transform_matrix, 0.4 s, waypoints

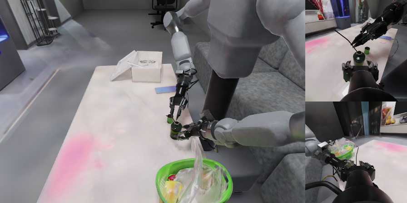R 245 103 140, 35 83 -44, 86 -47 -21, 25. L 221 102 47, 50 -61 -62, -78 -63 0, 80. Camera 396 708 713, -6 -79 -61, -100 7 0
right matrix: 0.383 0.857 0.346 0.245 0.304 -0.470 0.829 0.103 0.872 -0.212 -0.440 0.140; gripper: 0.025
left matrix: 0.386 -0.778 0.495 0.221 -0.483 -0.628 -0.610 0.102 0.786 -0.004 -0.618 0.047; gripper: 0.080

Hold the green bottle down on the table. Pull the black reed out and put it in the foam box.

right matrix: 0.386 0.855 0.345 0.248 0.302 -0.471 0.829 0.110 0.872 -0.216 -0.440 0.137; gripper: 0.023
left matrix: 0.385 -0.779 0.495 0.228 -0.482 -0.627 -0.612 0.095 0.787 -0.003 -0.617 0.042
